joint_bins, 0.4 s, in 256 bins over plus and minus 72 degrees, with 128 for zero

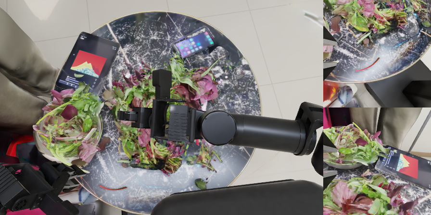R joints -40 -25 80 -105 -117 3 -43, 357 145 172, 30 66 -69, 5 -74 -67, 29. L joints -108 114 -144 -133 -27 -18 -54, 193 291 179, 7 -35 -93, -74 61 -28, 27. Camera 165 58 909, 27 -3 -96, -10 -100 0

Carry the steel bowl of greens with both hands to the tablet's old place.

128 128 128 128 128 128 128 72 106 144 116 131 124 117 112 67
